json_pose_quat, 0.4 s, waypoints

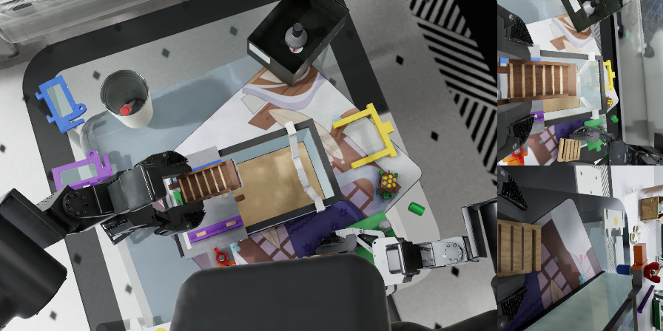R 134 -127 23, 18 84 -50, 98 -21 1, 60. L 321 42 218, 6 -69 -72, -100 0 -8, 48. Camera 130 16 1174, 20 -7 -98, -33 -94 0
{"right": {"position": [0.134, -0.127, 0.023], "rotation": [0.312, -0.672, -0.548, -0.388], "gripper": 0.060}, "left": {"position": [0.321, 0.042, 0.218], "rotation": [0.238, 0.644, -0.666, 0.290], "gripper": 0.048}}

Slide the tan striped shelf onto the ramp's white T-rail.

{"right": {"position": [0.150, -0.105, 0.186], "rotation": [0.266, -0.694, -0.586, -0.324], "gripper": 0.019}, "left": {"position": [0.320, 0.044, 0.266], "rotation": [0.213, 0.633, -0.719, 0.193], "gripper": 0.003}}
